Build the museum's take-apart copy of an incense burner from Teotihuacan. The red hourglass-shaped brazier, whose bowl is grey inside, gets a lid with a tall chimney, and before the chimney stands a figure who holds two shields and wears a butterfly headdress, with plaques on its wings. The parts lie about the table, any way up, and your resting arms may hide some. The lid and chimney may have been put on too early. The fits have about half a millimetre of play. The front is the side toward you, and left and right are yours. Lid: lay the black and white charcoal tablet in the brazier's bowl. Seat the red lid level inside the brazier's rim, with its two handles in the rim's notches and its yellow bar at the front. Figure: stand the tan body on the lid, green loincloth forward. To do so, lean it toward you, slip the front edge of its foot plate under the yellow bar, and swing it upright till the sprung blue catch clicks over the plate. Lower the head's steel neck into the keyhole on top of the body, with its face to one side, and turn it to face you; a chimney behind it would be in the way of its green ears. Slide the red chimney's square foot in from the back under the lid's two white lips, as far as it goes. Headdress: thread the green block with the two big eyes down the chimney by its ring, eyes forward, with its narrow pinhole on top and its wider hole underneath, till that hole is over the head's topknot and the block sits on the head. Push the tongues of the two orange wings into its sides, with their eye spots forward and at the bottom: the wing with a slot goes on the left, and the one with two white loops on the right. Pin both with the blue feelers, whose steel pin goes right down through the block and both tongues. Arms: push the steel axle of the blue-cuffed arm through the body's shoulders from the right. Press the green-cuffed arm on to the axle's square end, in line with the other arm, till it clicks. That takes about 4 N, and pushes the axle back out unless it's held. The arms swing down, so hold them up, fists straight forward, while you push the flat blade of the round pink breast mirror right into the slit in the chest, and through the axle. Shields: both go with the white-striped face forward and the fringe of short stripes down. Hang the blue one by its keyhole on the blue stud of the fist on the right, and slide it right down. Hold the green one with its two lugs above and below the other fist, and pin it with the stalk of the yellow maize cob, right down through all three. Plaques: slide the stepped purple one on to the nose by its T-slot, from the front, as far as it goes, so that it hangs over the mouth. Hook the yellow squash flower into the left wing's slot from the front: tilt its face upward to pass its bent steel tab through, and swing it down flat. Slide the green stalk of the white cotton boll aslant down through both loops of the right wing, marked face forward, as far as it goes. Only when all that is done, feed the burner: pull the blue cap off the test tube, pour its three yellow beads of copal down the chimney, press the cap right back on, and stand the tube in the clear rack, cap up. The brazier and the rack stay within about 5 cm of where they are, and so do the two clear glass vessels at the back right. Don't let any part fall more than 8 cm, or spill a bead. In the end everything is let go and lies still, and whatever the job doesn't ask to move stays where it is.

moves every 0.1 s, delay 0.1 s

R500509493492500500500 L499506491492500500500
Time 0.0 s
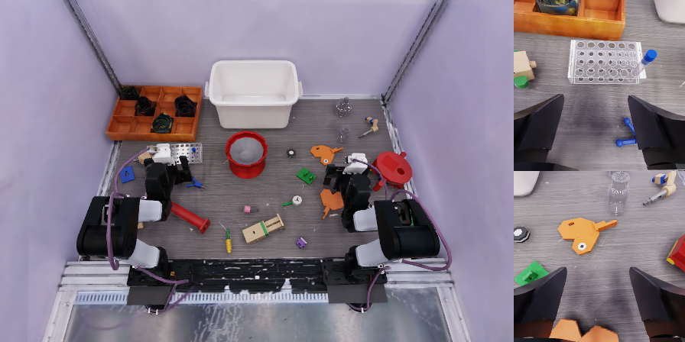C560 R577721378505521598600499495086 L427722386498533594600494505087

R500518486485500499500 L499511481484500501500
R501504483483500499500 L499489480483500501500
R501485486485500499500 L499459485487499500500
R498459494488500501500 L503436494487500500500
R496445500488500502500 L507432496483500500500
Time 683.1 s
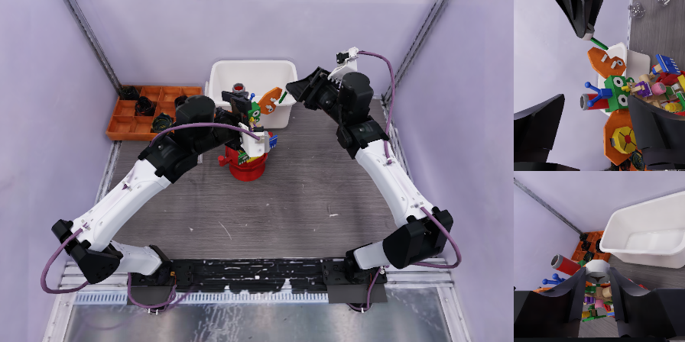C560 R526639398452504588571560536031 L496638374574525562507590456086

R495490502507498500490
R496493501505498500490
R498497500
hold
R499502499
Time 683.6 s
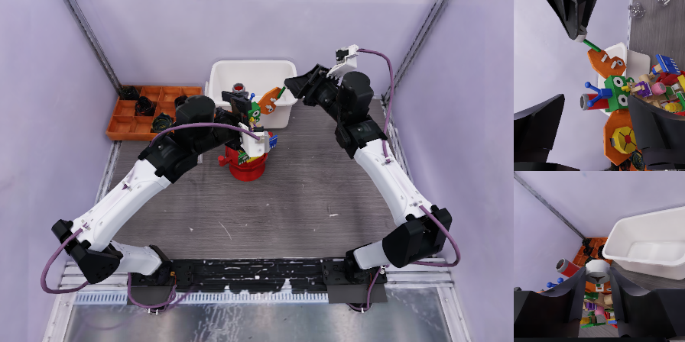C560 R525636399451497587571557542031 L496638374574525562507590456086

R499504499
R500504500
R500505500
R500505500
R500505500
R500504500
R500502500
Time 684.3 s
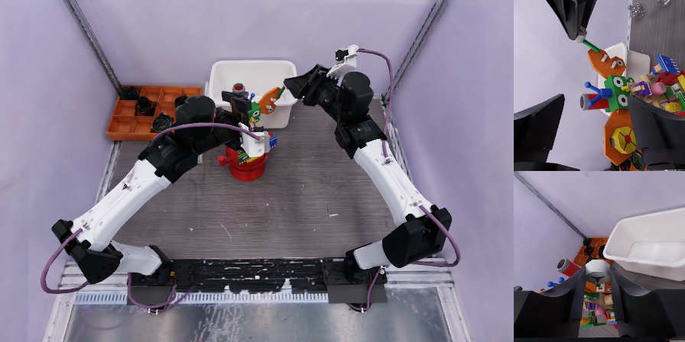C560 R525636399450497587571557542031 L496638374574525562507590456086

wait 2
R499502502
R498503504
R497504507
R496504508
R496502507
R496498505
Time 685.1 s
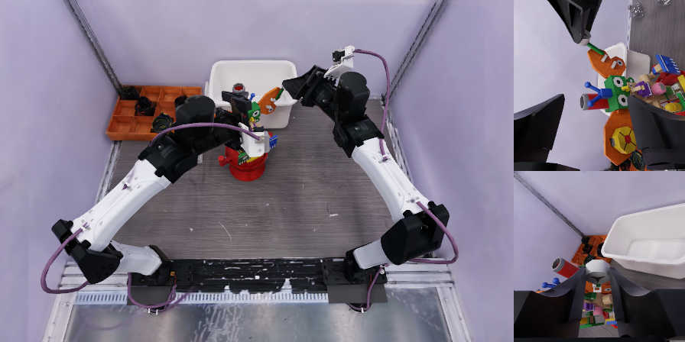C560 R524640401450500587571558541031 L496638374574525562507590456086

R497496502503500501490
R497498501
R497498501
R498498501
R499499501
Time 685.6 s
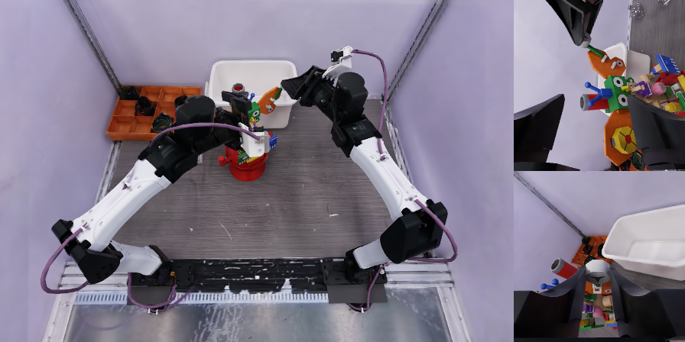C560 R523639401450499586570557542031 L496638374574525562507590456086

hold
hold
hold
hold
hold
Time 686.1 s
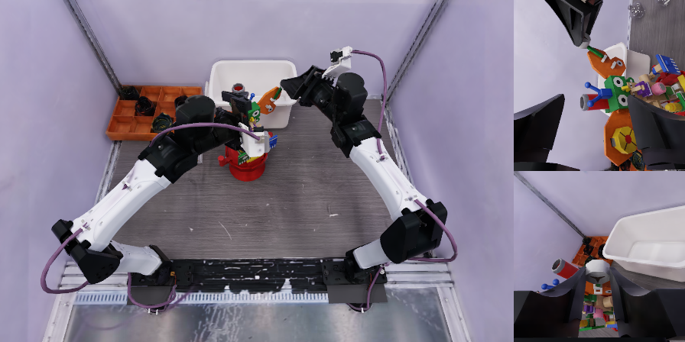C560 R523639401450498586570557543031 L496638374574525562507590456086

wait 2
R500500502
R500499504
R500500504
R501497502
R501494501
